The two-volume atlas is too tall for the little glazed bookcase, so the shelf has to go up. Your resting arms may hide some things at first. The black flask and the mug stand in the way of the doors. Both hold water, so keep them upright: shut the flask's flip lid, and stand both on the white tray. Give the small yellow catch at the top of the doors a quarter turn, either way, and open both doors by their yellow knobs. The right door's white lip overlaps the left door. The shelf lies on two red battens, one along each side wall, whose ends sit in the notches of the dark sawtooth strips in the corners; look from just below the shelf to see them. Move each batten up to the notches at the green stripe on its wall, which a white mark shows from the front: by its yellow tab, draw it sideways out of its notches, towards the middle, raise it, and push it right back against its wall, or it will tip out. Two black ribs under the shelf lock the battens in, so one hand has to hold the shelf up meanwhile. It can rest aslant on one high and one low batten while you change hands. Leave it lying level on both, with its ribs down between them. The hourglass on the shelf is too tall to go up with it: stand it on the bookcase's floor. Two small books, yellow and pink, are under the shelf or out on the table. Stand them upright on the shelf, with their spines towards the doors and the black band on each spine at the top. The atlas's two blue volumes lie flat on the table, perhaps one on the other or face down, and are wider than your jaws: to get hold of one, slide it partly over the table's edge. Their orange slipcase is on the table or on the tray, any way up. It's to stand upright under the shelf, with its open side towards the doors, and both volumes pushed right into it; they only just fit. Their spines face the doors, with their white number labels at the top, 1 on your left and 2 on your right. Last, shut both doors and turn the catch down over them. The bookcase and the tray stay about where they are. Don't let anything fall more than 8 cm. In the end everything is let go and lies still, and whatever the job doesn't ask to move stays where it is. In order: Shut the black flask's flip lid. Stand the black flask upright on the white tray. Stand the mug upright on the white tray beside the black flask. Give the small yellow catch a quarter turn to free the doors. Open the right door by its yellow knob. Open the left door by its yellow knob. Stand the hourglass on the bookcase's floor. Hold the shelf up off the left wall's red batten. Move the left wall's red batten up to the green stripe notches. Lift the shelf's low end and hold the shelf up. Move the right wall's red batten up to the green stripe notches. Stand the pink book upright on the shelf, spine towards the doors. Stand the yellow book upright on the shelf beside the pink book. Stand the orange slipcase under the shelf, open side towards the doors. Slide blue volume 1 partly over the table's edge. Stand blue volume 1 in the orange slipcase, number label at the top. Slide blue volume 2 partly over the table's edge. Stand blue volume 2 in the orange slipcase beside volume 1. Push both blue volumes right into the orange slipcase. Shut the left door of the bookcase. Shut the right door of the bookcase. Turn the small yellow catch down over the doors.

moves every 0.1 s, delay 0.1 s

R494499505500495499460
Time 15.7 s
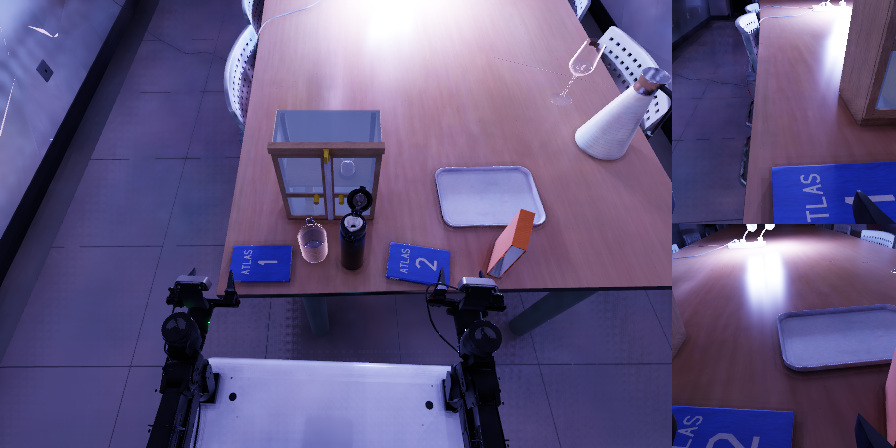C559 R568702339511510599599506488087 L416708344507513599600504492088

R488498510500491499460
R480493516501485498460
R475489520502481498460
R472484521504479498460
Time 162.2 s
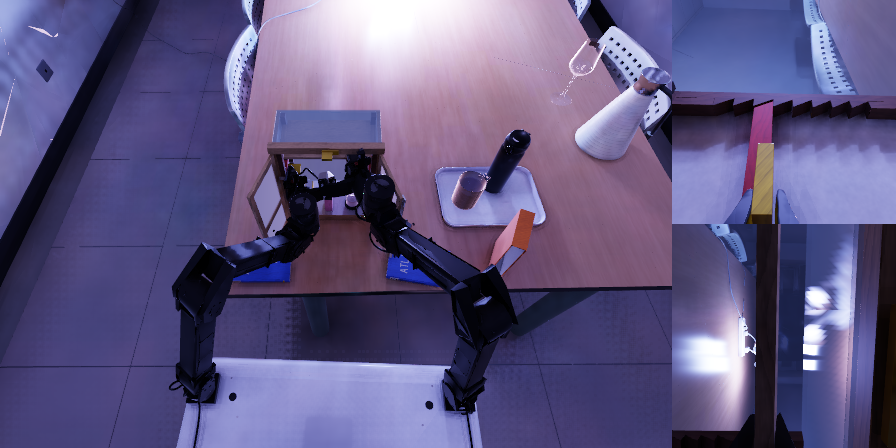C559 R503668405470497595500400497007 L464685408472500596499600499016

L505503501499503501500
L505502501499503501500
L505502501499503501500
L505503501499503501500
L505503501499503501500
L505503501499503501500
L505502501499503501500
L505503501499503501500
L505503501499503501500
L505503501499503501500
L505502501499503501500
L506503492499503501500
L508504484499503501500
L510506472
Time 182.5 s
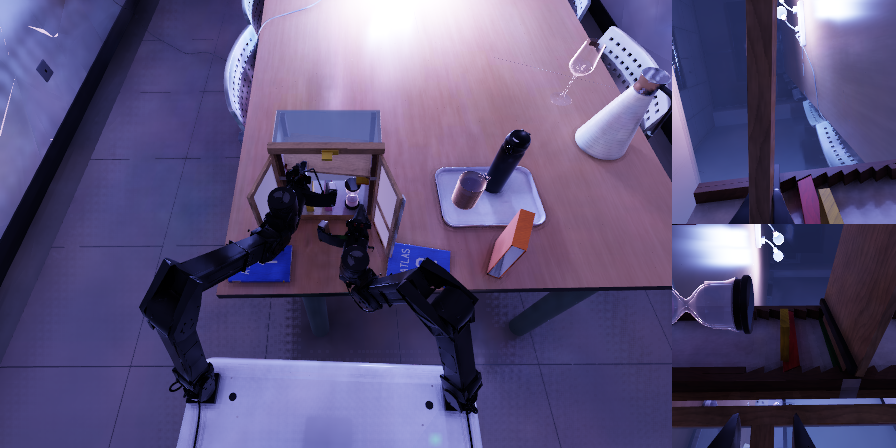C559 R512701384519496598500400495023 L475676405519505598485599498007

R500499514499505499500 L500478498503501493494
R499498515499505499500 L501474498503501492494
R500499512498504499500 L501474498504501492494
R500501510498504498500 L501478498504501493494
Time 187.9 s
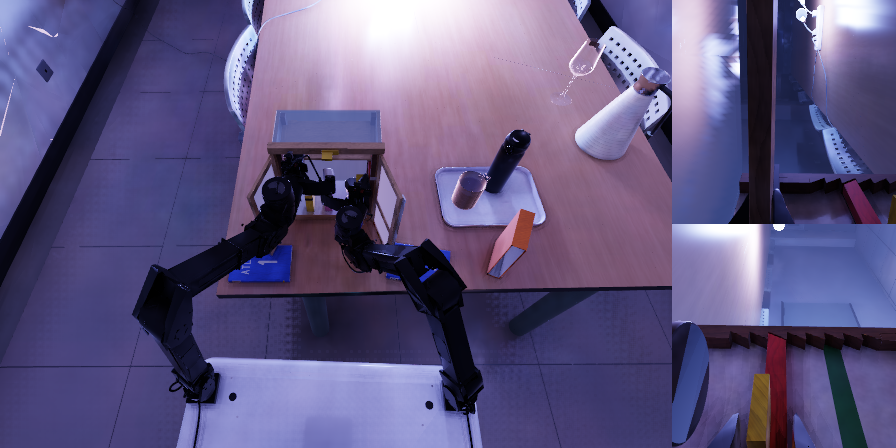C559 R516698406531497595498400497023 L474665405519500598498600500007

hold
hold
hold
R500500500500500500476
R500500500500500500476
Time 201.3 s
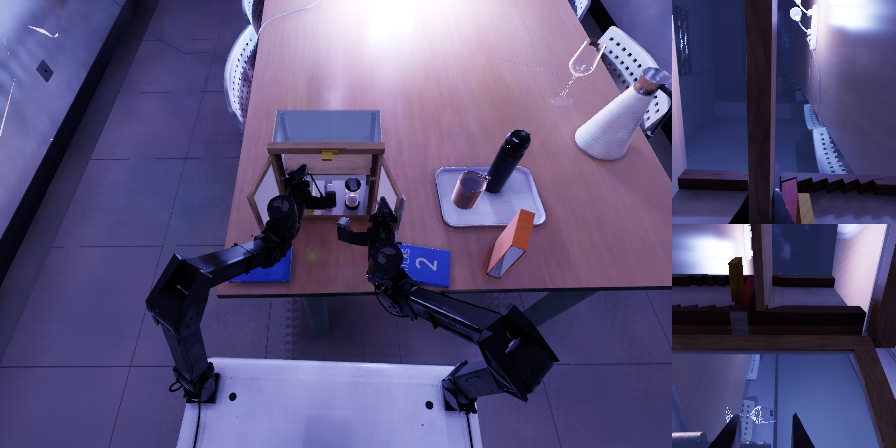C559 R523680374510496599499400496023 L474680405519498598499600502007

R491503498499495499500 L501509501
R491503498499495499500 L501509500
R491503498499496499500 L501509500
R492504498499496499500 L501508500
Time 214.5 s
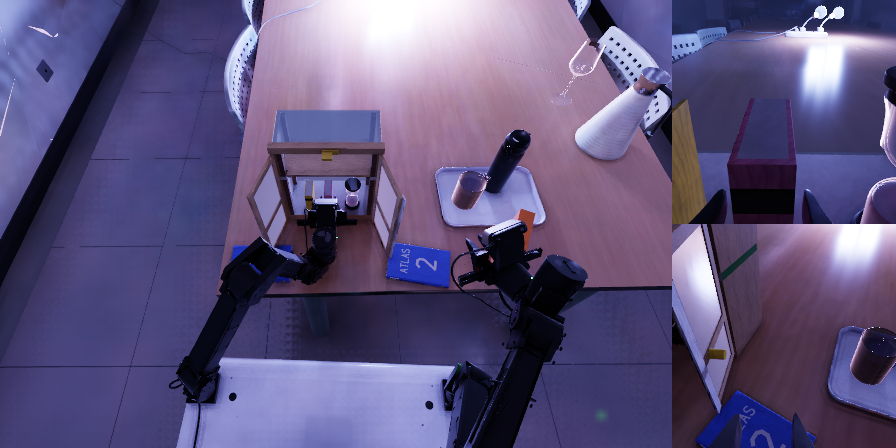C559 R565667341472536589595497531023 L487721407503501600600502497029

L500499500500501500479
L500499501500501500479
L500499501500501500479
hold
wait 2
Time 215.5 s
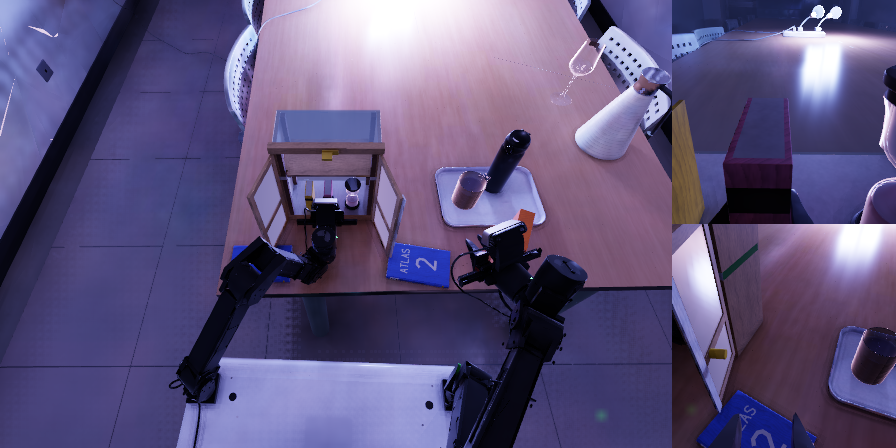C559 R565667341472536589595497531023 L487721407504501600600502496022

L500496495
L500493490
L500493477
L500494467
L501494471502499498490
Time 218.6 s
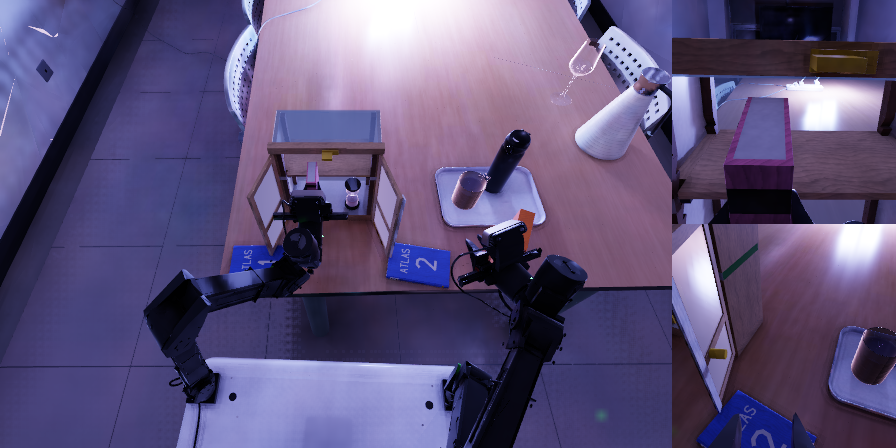C559 R565667341472536589595497531023 L479674384503488599600503497022

hold
hold
L500499503
L500499506
L500499508
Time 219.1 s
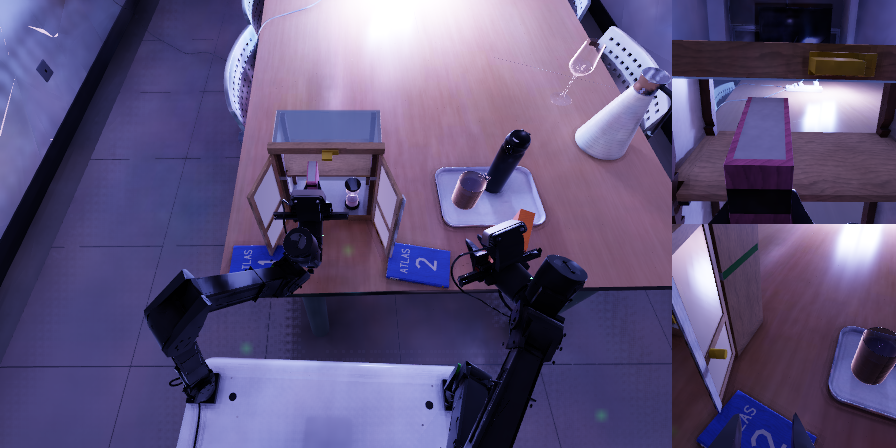C559 R565667341472536589595497531023 L480673385504487599600502497022

L500500508
L500501508
L500502506
L499502507498500500490
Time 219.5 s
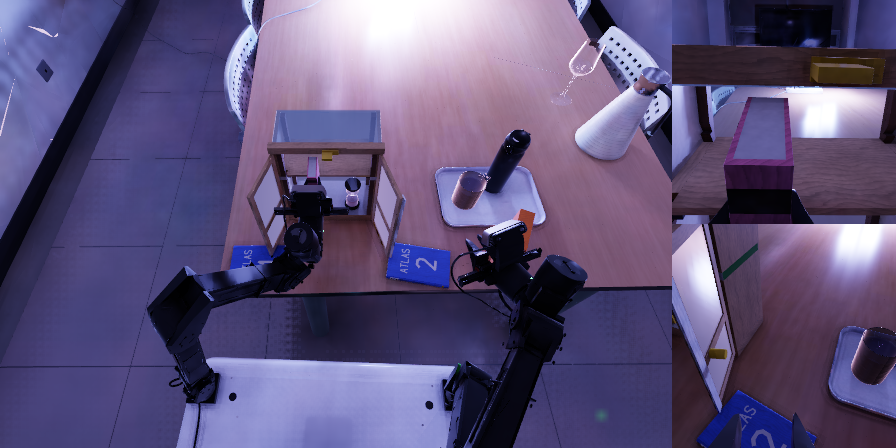C559 R565667341472536589595497531023 L480673388503487599600503497022

L500502508
L499503509497500499490
L500503505
L500502505496500500490
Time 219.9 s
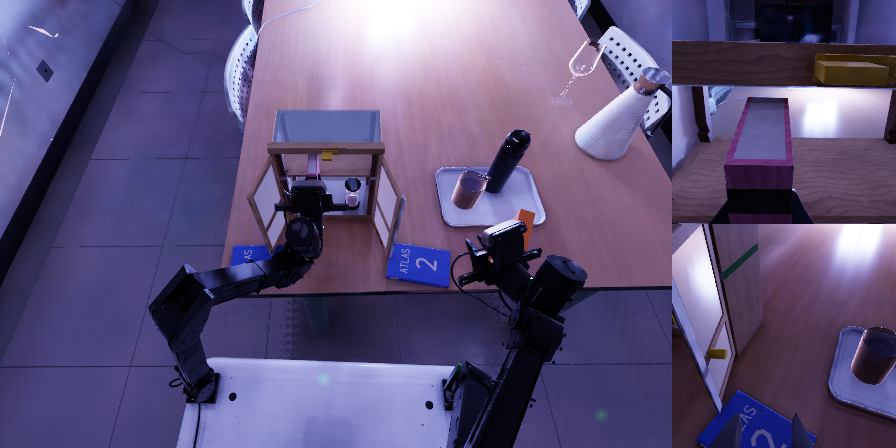C559 R565667341472536589595497531023 L480673390504489599600503497022

L500500507494500500490
L499500506495500500490
L498499505494500499490
L498499506493500499490
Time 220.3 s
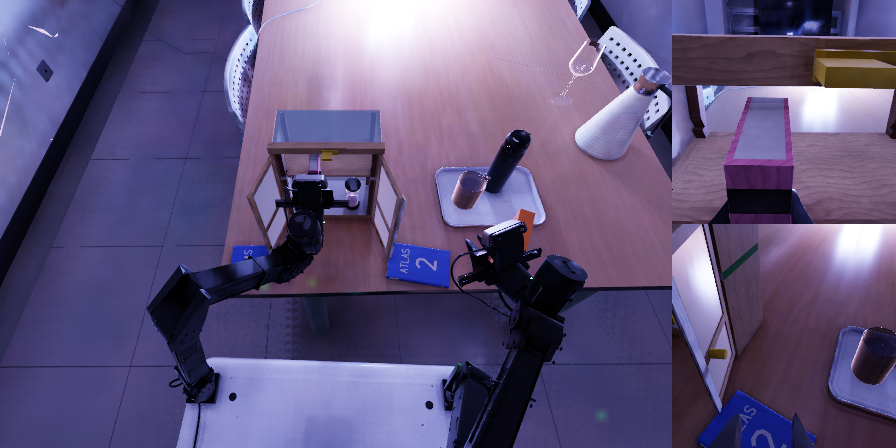C559 R565667341472536589595497531023 L480674392504495600600503496022

L497499505494500500490
L497499505497499500490
L498499506498499499490
L498499508
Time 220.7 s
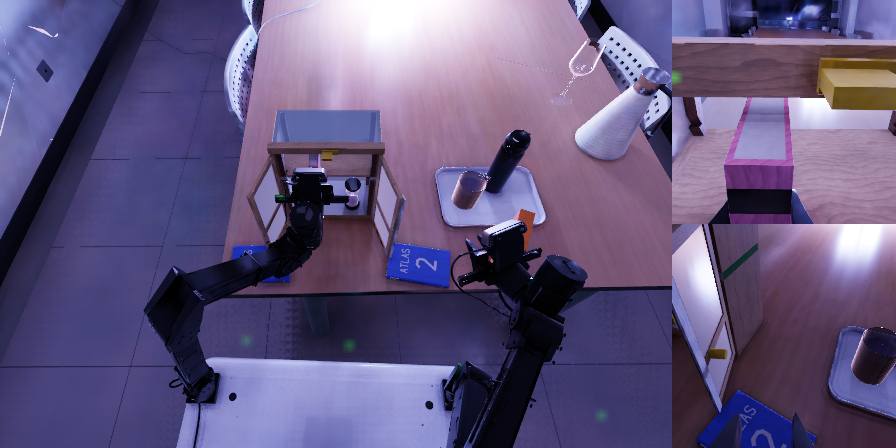C559 R565667341472536589595497531023 L480673394504500600600503496022

L498501506
L498502506
L499500507
L499500508
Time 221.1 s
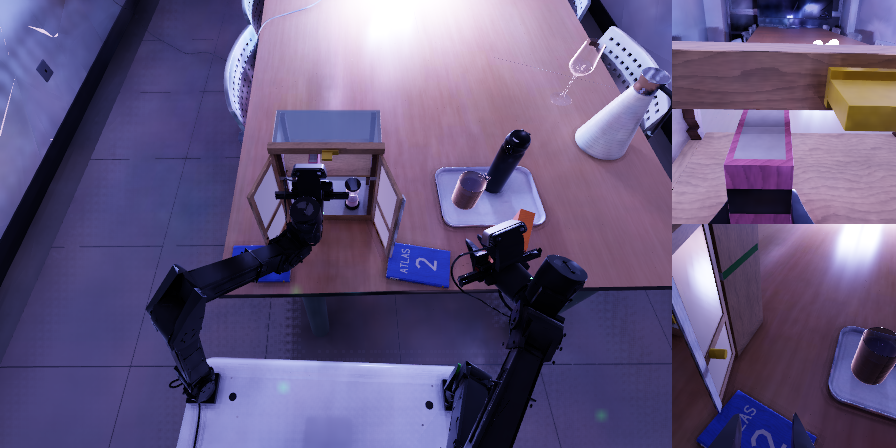C559 R565667341472536589595497531023 L480673396504501600600503496022

L498500506
L498501506
L498500507
L499500508
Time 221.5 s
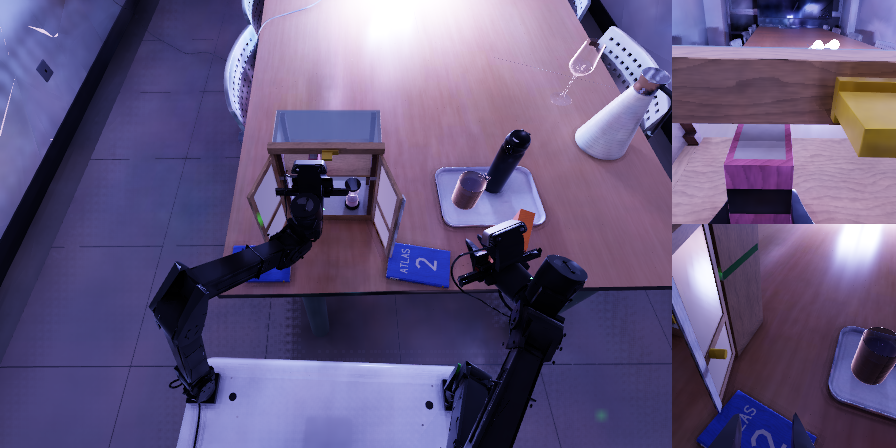C559 R565667341472536589595497531023 L480673399504501600600502496022

L499500506
L498500506
L498500507
L498500509
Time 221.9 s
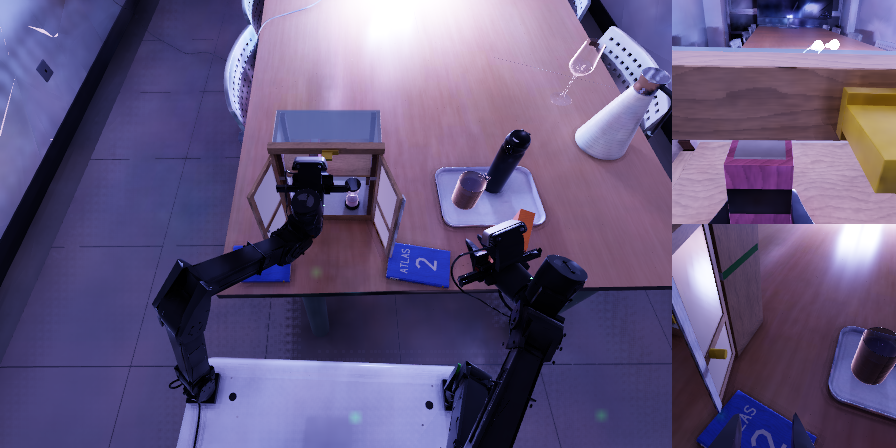C559 R565667341472536589595497531023 L481673401504501600600503496022

L499500506
L499501506
L498501507
L498502508
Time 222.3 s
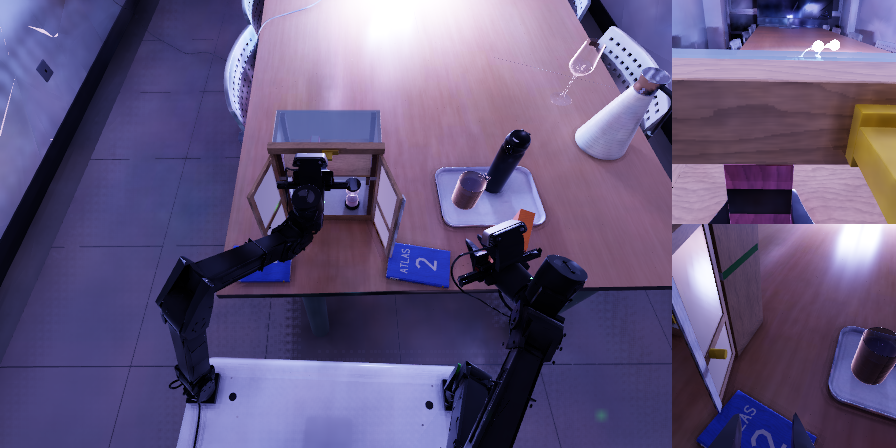C559 R565667341472536589595497531023 L481673404504501600600502496022

L498501506
L498501503
L498501501
hold
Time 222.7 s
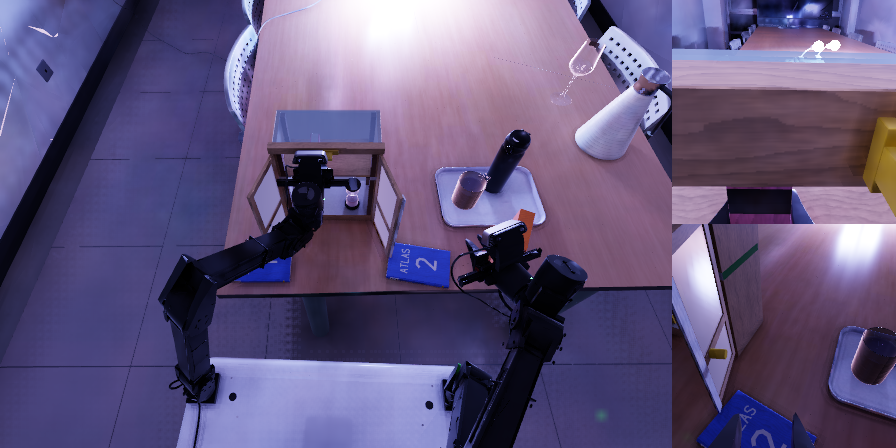C559 R565667341472536589595497531023 L481673405504501600600502496022

L498501501
L498501501
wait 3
L499501500499499500518
L499501500499500500518
L499501500500500500514
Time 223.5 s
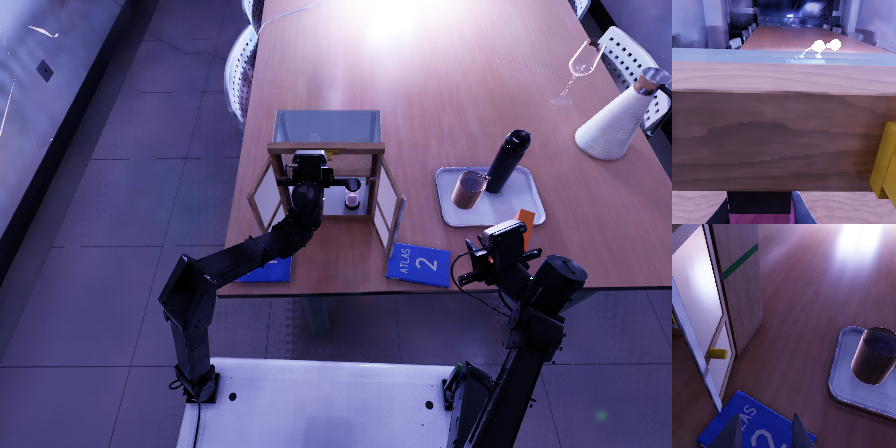C559 R565667341472536589595497531023 L481673406504502600600502496031

hold
hold
hold
hold
L500501492
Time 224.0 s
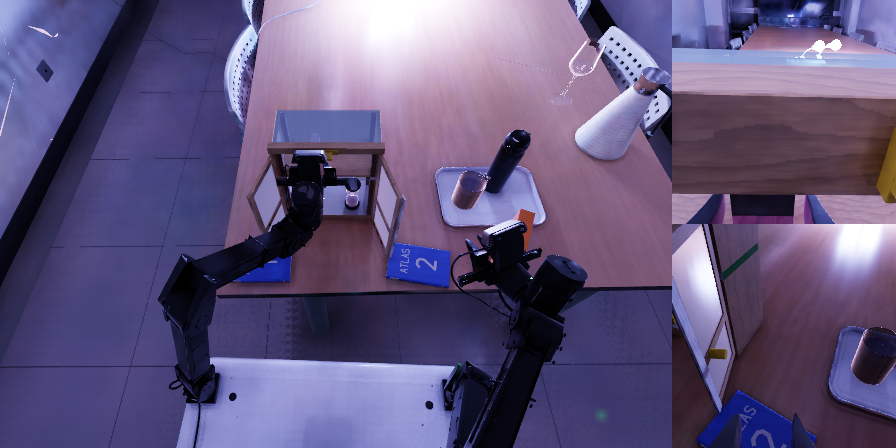C559 R565667341472536589595497531023 L480673406504502600600502496039

L500501485
L500498474
L499495467
L498507469500497500513
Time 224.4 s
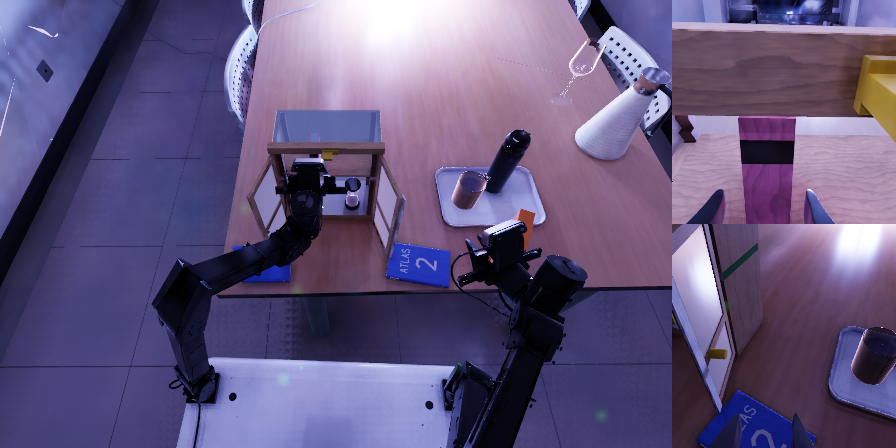C559 R565667341472536589595497531023 L480675401504503600600502496039

L498521475500495500513
L497519486500495500507
L497521493501495500500
L497530497501494500500
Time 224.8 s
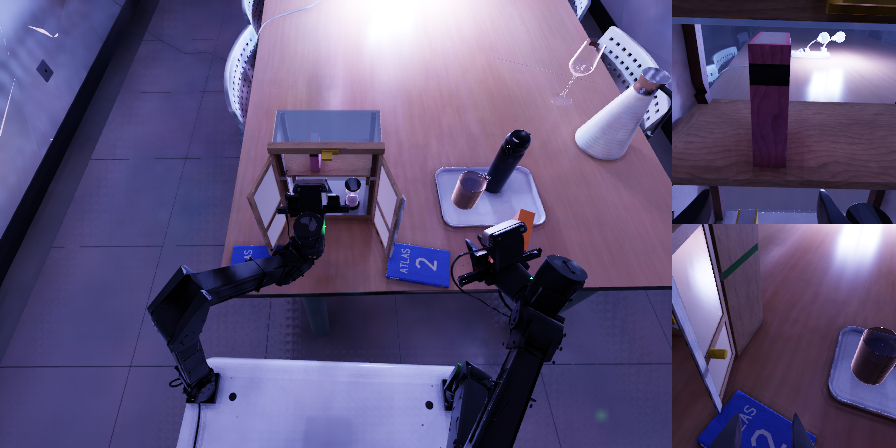C559 R565667341472536589595497531023 L480681391501502600600502499051

L497536498500494501500
L497534498500494500500
L497533498501493499500
L497534498501494500500
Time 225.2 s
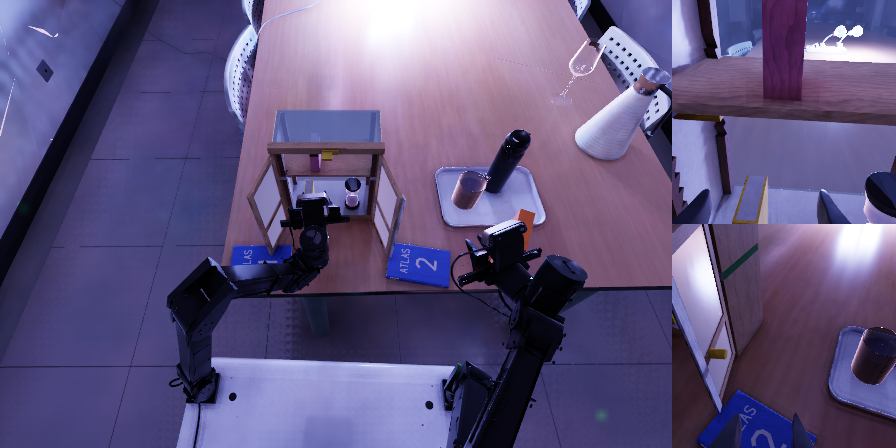C559 R565667341472536589595497531023 L479694390494502600600502506052

L497534497501494500500
L497533498501494499500
L497531497500494500500
L498519498500496500500
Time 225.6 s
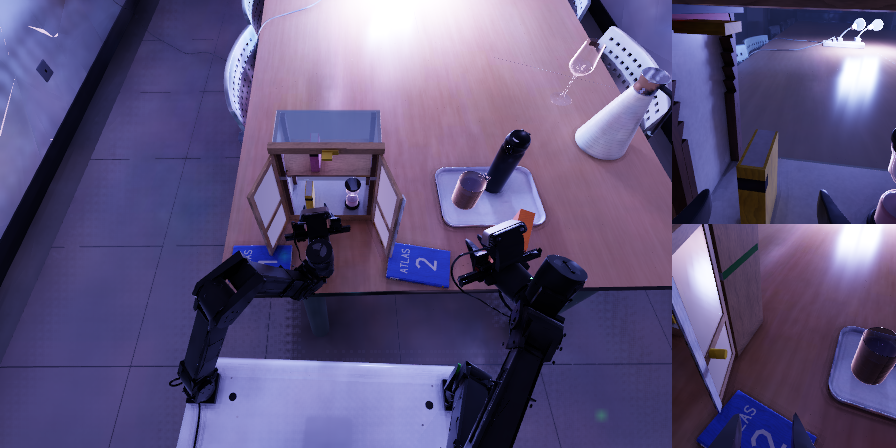C559 R565667341472536589595497531023 L478708389487501599599502513052

L498515498500496500500
L499515499501497500500
L499517498500497500500
L499513498
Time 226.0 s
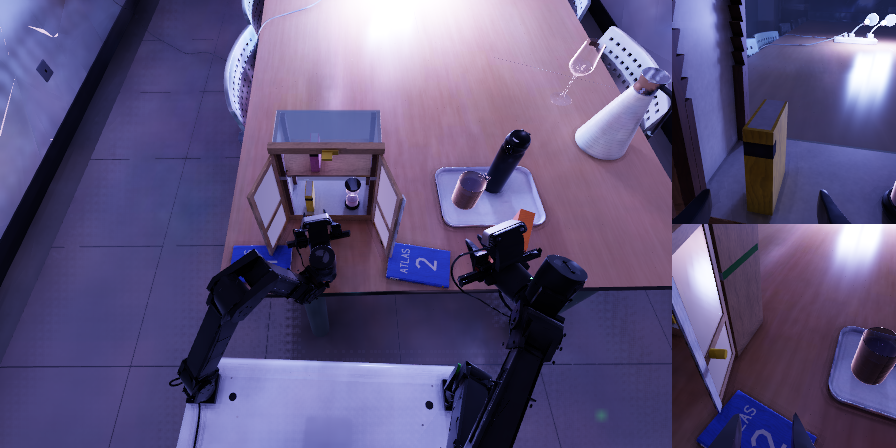C559 R565667341472536589595497531023 L477715389482501598598502518052

L499510499500498500500
L499509499
L500508499500498500500
L500508499
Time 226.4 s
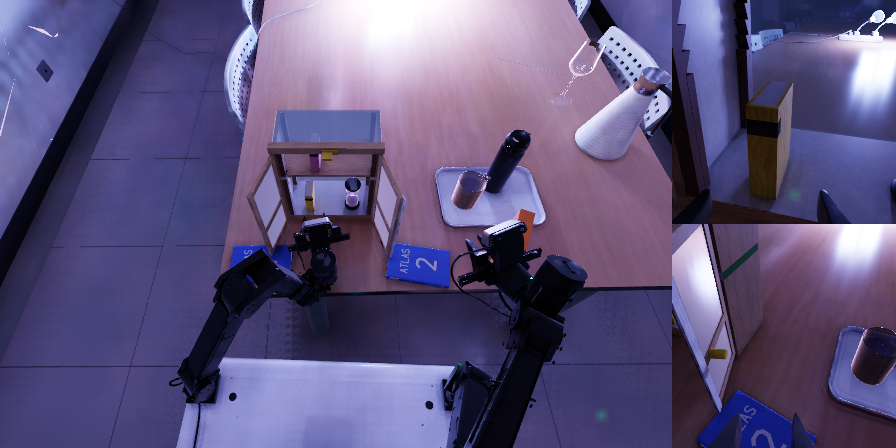C559 R565667341472536589595497531023 L477718388481501598598502519052

L500509499500498501500
L499508499
L499504498
hold
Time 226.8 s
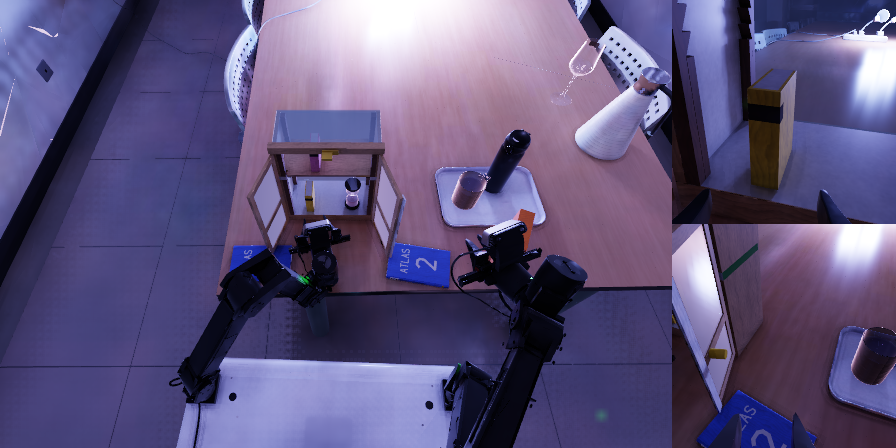C559 R565667341472536589595497531023 L477721388479500598598501521052

hold
hold
hold
hold
hold
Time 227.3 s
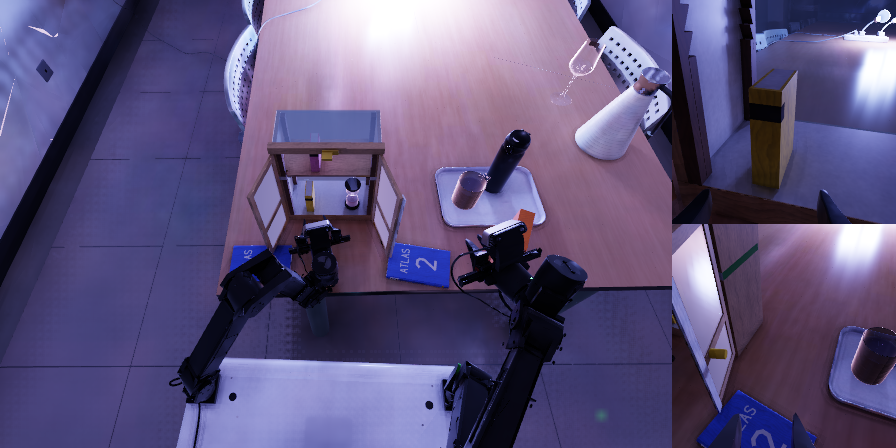C559 R565667341472536589595497531023 L477721388479500598598502521052

hold
L499500507
L497500514500499500500
L494501524
L494501526
